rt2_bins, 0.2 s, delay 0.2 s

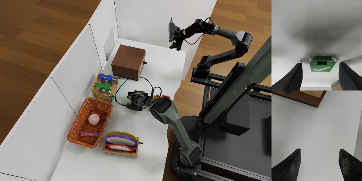R 242 -347 242, 51 -5 -86, 24 -95 19, 48. L 351 -44 17, 0 -64 -77, 100 2 -1, 48. Camera 206 568 1107, 15 -50 -85, -96 -29 0

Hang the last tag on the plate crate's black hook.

0 128 128 128 128 128 128 132 128 128 128 128 128 128 131
